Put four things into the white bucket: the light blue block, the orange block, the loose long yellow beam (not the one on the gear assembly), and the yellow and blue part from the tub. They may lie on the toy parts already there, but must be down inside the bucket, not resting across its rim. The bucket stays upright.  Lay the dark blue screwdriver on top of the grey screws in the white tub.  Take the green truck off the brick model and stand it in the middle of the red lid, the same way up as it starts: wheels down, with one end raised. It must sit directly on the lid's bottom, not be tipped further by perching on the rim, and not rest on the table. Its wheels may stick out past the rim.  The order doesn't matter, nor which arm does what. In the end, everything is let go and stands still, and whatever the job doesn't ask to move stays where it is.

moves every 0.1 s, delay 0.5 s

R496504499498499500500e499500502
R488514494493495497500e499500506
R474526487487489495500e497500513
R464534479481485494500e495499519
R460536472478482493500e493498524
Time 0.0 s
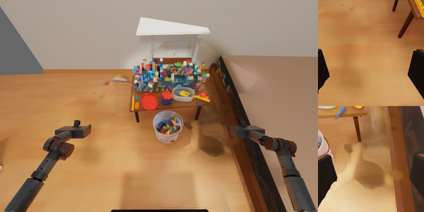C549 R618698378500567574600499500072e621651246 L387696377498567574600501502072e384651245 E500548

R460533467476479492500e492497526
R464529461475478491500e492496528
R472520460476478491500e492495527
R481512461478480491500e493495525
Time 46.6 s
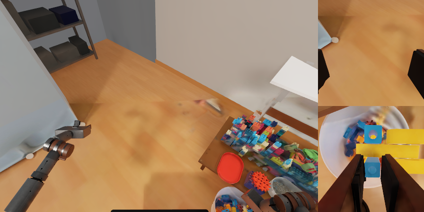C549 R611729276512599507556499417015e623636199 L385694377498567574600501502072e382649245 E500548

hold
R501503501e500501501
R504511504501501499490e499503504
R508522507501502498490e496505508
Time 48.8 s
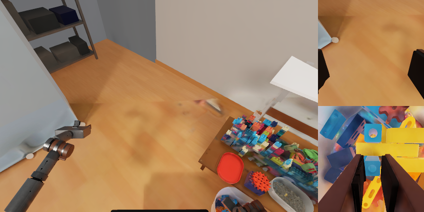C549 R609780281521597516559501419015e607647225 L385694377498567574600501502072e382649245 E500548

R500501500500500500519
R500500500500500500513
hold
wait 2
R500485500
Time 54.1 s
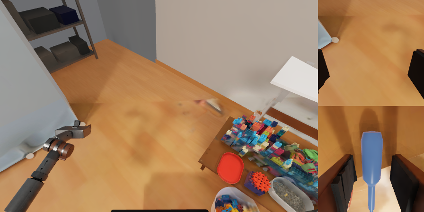C549 R677738255500600501547500412025e648625195 L385694377498567574600501502072e382649245 E500548

R500473500
R501461500
R501454500
R501460504499497499490
R499469509498495499490e505496499
R499484507499496499490e499502502
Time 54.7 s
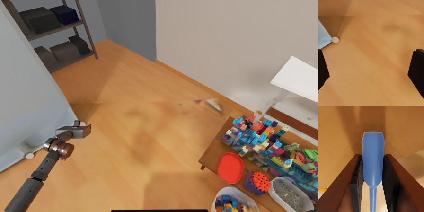C549 R677737255500600500546500411017e648625195 L385694377498567574600501502072e382649245 E500548

R501496504
hold
hold
R499500501500499500490e500501501
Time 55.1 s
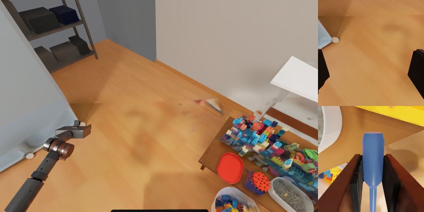C549 R677720255500600499547499412017e652617189 L385694377498567574600501502072e382649245 E500548

R498502505500494500490e499504503
R496504510500487499490e498508507
R494505516499481498490e497511511
R493506520499476497490e497513514
R492505525500473497490e496514516
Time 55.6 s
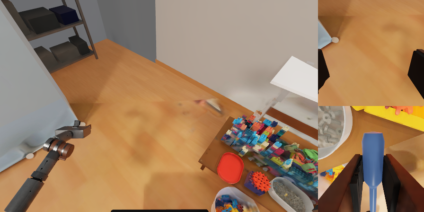C549 R677715258501600499551499414017e652618190 L385694377498567574600501502072e382649245 E500548

R491505527499471496490e495516518
R492504530498470495490e495516520
R492502531498470495490e496515521
R493500531499471495490e495514520
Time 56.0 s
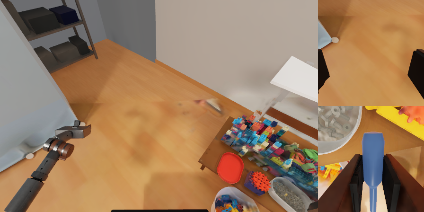C549 R675717262504600498569496427017e651622193 L385694377498567574600501502072e382649245 E500548

R494498530499474495490e495513519
R495497527498477496490e496511518
R496497524498481496490e497509516
R498498519499486497490e497507511
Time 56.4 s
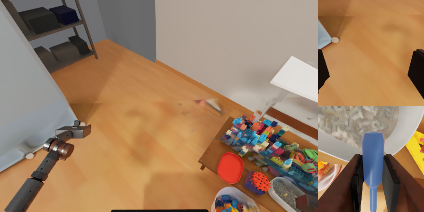C549 R672719273511599498593489465017e649628200 L385694377498567574600501502072e382649245 E500548

R498498511500491498490e498504506
R499499504500497499490e499501501
hold
hold
